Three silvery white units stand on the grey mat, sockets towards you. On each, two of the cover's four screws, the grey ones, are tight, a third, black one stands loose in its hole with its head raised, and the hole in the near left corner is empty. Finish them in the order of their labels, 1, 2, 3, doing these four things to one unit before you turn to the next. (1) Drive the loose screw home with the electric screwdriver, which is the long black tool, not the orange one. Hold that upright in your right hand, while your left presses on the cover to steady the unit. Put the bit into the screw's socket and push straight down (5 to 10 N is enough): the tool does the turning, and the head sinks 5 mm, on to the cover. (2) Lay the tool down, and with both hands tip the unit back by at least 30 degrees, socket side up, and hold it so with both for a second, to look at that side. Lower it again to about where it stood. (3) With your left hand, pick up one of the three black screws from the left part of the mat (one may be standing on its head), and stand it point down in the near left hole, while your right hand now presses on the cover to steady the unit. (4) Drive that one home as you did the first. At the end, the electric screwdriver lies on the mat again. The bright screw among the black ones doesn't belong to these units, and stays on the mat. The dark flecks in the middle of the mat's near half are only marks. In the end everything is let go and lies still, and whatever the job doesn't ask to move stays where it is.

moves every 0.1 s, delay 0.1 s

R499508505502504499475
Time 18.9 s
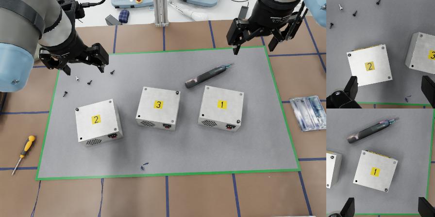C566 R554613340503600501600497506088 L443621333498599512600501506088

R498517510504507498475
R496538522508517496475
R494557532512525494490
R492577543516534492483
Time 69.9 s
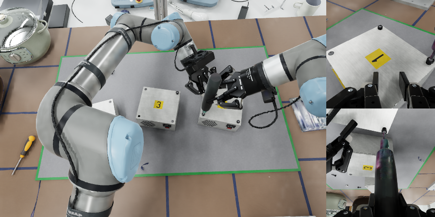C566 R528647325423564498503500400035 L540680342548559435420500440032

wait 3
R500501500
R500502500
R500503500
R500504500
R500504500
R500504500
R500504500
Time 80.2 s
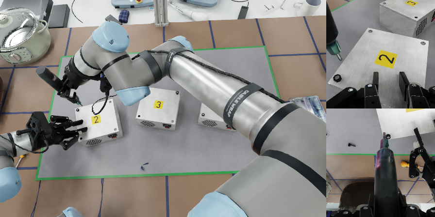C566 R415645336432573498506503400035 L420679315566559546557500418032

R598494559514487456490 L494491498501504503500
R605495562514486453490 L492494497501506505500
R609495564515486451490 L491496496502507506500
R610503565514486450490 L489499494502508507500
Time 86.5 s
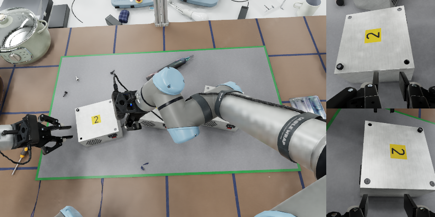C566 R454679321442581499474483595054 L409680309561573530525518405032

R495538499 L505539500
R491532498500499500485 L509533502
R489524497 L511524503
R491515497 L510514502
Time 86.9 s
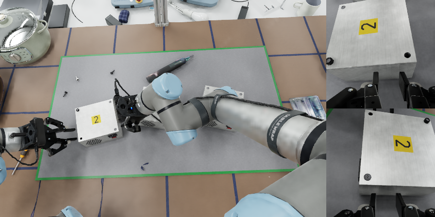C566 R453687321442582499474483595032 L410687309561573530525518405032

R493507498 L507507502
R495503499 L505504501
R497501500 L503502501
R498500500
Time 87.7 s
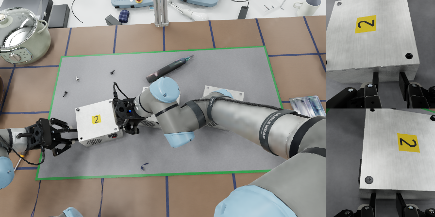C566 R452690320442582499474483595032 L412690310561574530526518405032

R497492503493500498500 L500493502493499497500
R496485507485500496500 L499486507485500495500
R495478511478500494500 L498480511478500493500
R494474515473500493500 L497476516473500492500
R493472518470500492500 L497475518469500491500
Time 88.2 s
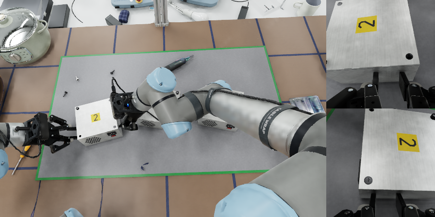C566 R451687322446583488473497596032 L411687311564574520527504404032

R492472521468500492500 L496475521468500491500
R492473522467500492500 L496475523467501491500
R493478518473500493500 L497480519473501492500
R494483514480500495500 L499485514480501494500
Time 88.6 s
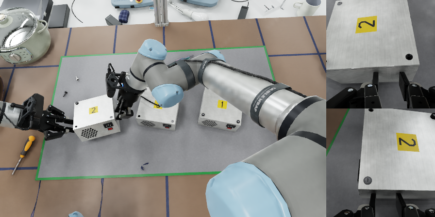C566 R450682326451581468474521594032 L410682316569573503526480406032

R495488509487500497500 L500490510486500496500
R496491506491500498500 L501494507491500497500
R496493504494500499500 L501496505493500498500
R496494503495500500500 L501496504495500498500
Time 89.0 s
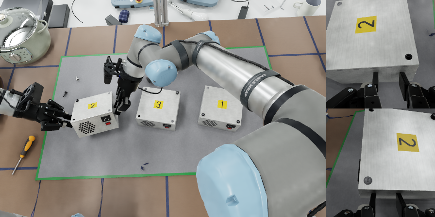C566 R449679329455578457475535590032 L409679319572569493525465409033

R496495503496500500500 L501497503495500498500
R496495503496500500500 L501497503495500498500
R496495503496500500500 L501497503496500498500
R497495503496500500500 L501497503496500498500
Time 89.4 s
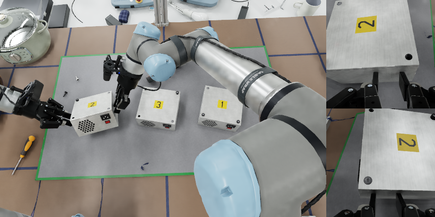C566 R449678330455577455476538589032 L409679320572568491524462411033

R497496503496500500500 L501497503496500499500
R497496502496500500500 L502497503496500499500
R497496503496500500500 L502497503496500499500
R497496502496500500500 L502497503496500499500
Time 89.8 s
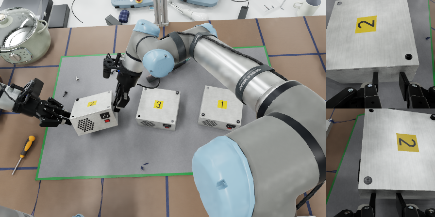C566 R448678331456576452476541588032 L409678320573568488524459412033

R497496501 L502498502497500499500
R497497501 L502498502
R497497500 L502499501
R497497500 L502499501
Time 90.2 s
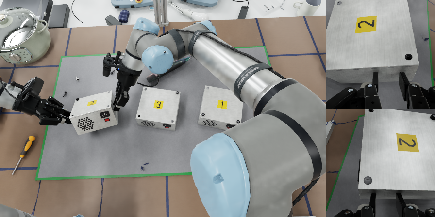C566 R448677332456575450476544587032 L409678321573567487524457413033

R497497499
R497497499
R497498499
R497498499
R497498499
R497498499
R497498499
R497498499
R497498499
R497497499
R497498499
R497497499
R497497499
R497498499
R497498499
R497498499
R498499495505500502500 L503501496505501500500
R499501491510500504500 L504503492510501502500
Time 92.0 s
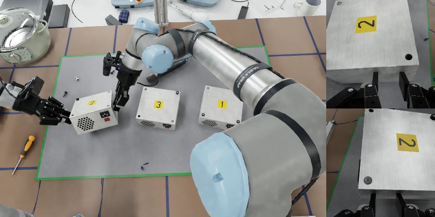C566 R448677332456575450476544587032 L409678321573567487524457413033

R500504487515500505500 L505506488515501503500
R501506484519500506500 L505508485519500504500
R501506483520499506500 L505509485519500505500
R501507483520499506500 L505510485519500505500
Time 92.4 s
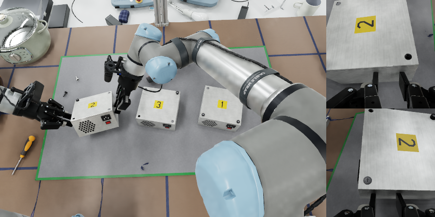C566 R449679329453579460475532591032 L409680318571570495524469408033

R501508484519499506500 L505510486519500505500
R501507485518500506500 L505510487518500504500
R500507487516500505500 L505509489516500504500
R500506488515500505500 L504508490515500503500
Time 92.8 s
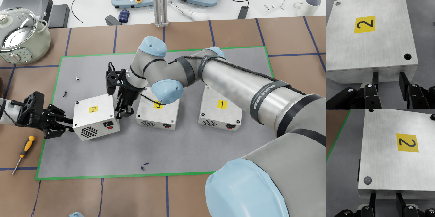C566 R450682326450582472474517595032 L410682315568573506525484405033

R499506489514500504500 L504508492513500503500
R499505490513500504500 L504508493512500503500
R499504491512500504500 L504507493511500502500
R498503492511499504500 L504507494510500502500
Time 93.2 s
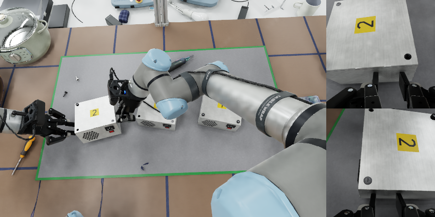C566 R451684324448583480474507596032 L411684313566574513525494403033

R498503492510499503500 L503506494510500502500
R498501494507499503500 L503504496508500501500
R498501494507499502500 L503504496507500501500
R498501495506499502500 L502504497506500501500
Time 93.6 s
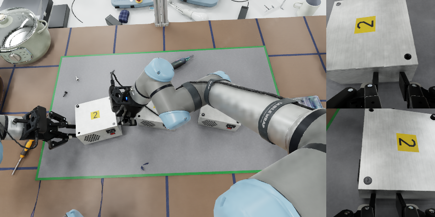C566 R451686322446583487474498596032 L411686311564574519525503403033

R497501495506499502500 L502504497506500501500
R497501495506500502500 L502504498505500501500
R497500495505500502500 L502503498505500501500
R497500496505500502500 L502503498505500501500
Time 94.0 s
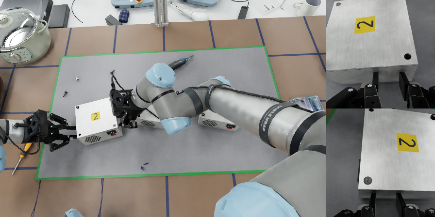C566 R451687322445583490474494596032 L411687311563574522525507403033

R497500496504499502500 L502502498505500500500
R497500496504499502500 L502502498504500500500
R498500496504499502500 L502502498504500500500
R498500496504499502500 L502503498504500500500
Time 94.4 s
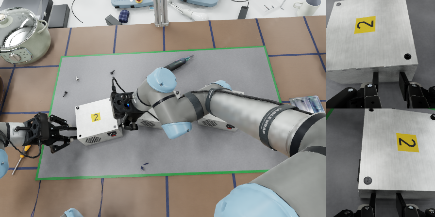C566 R451688321444583493474490596032 L412688310563574524525511404033

R498500496504499502500 L502503498504500500500
R498500496504499502500 L502503499504499501500
R498500496504500502500 L502502499504499501500
R497500496505500502500 L502502499504500501500
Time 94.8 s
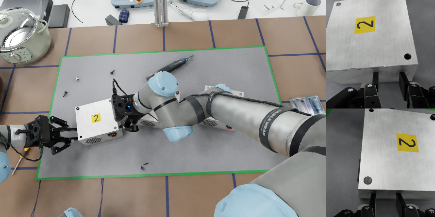C566 R451689321443582496474487596032 L412689310562574527525514404033

R497500496504500502500 L502502499504500500500
R497499497503499501500 L502501499503500500500
R497498497
R497498497
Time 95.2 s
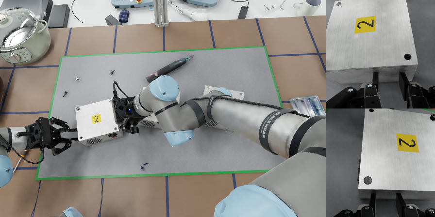C566 R451689321442582498474484595032 L412690310561573529525517405033

R497498497
R497498497
R497498497
R497498497
R497498497
R497498497
R497498497
R497498497
R497498497
R501498498 L498499499
R504498499 L495499498
R505495499 L493490499
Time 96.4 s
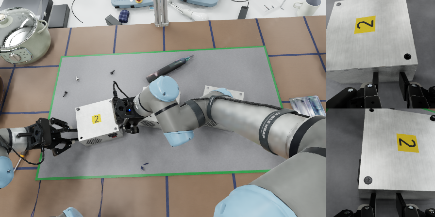C566 R451689320442582499474483595032 L412690309561573530525517405033

R505492500 L492480500500498500500
R506487502 L495462509499495500500
R505482502 L499446517498491500500
R505476502 L507440536497486499500
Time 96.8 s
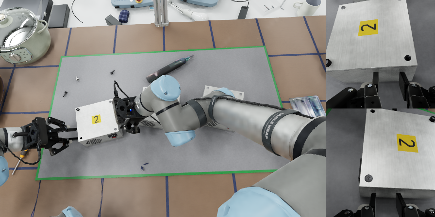C566 R452688320442582498473483595032 L411686310561573530527517405033

R504471502500500501500 L514439553496481498500
R502469502499500501500 L522449576496477498500
R500469503498500502500 L528459594495474498500
R495472503497500502500 L533472607495473497500
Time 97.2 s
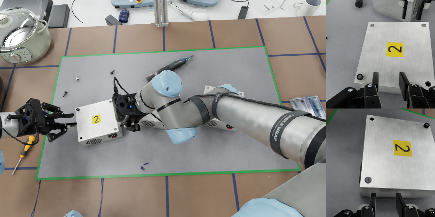C566 R453681320442581498473484595032 L414671324556574537543513411033

R491476504495500503500 L537481615495472497500
R483481505493500504500 L539491619495472497500
R476486507491500504500 L540499621495472497500
R472490508490500505500 L539512618495472497500
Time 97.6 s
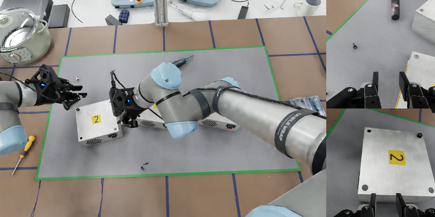C566 R451676321440579494474487596032 L422667351548575546562507422033

R469495508489499505500 L538523615495472497500
R470497507490499505500 L532541596495474497500
R472498506491499504500 L527556579495477497500
R477500505492499503500 L520566558496481498500
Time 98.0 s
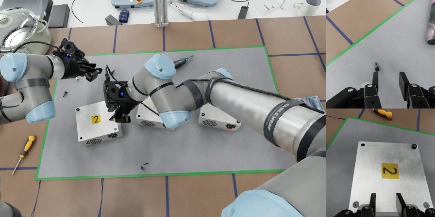C566 R444675323437577488474494596032 L429672375540576551577503436033

R482502504494500503500 L514571543497484498500
R488505503496500502500 L509563528498489499500
R492506502497500501500 L505553517499493500500
R495505501 L502536509499496500500
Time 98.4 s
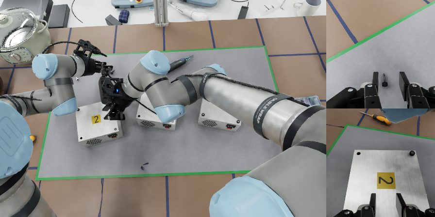C566 R440676324435574483473498596032 L433688386534577554585500447033

R497504500 L501522505
R499502500 L500512503
L500505502
L499502501
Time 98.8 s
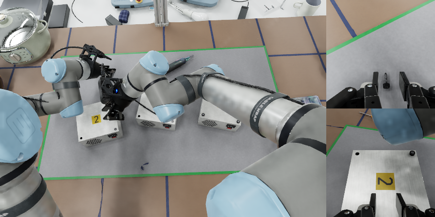C566 R439677324435574482473499596032 L434695388532578554586500449033

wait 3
R500505500 L498505501501497500500
R500509500 L498511500501495500500
R499512500 L498515500501495500500
R500513500 L500517498500496500500
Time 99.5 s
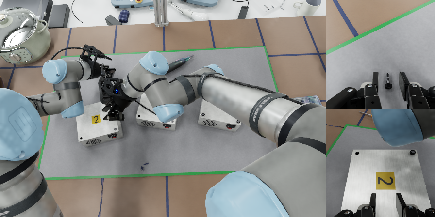C566 R439677324435574482473500596032 L433696388531577555587500451033

R500511500 L501514498
R500508499 L501509498
R500505499 L501506498
R500503499 L501503498
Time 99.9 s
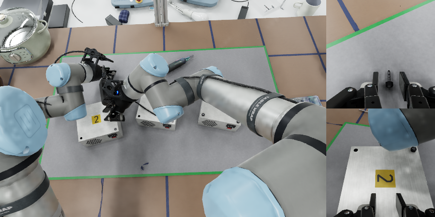C566 R439680325435574482473500596032 L433699388530577556588500453033

L501502499
L501501499
hold
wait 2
L500500499500500500468
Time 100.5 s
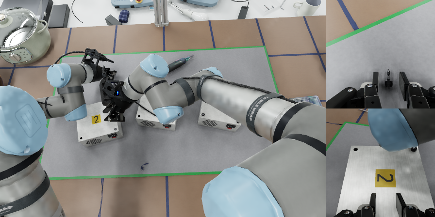C566 R439680324435574482473499596032 L433700388529577556588500453032

L500500500500500500468
L500499500500500500468
L500497500
L499486497499499499485
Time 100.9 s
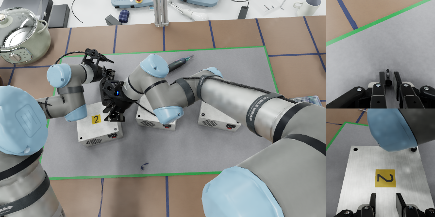C566 R439680324435574482473499596032 L433700388530577556588500453013

L499476494497498497490
L496461480491491490490
L492451466485484483490
L488441446476474474490
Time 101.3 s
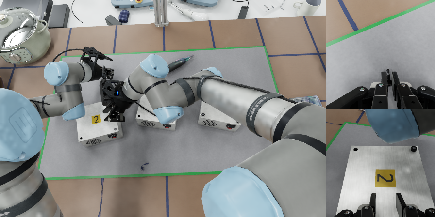C566 R439680324435574482473499596032 L433696386531578554590496456010

L485434430468467467490
L482437416461460463490
L481443407455456461490
L480457401451453462490
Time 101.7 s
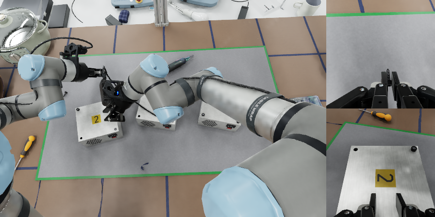C566 R439680324435574482473499596032 L430681371538582543592465484010

L480469398447452464490
L480481397445451466490
L480488397443451469490
L481493397441451472490
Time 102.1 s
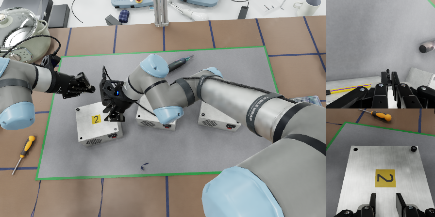C566 R439680324435574482473499596032 L424673343552582522569444546010

L481495398439452475490
L482496405441456480490
L483496412444460484490
L486499427453468488490
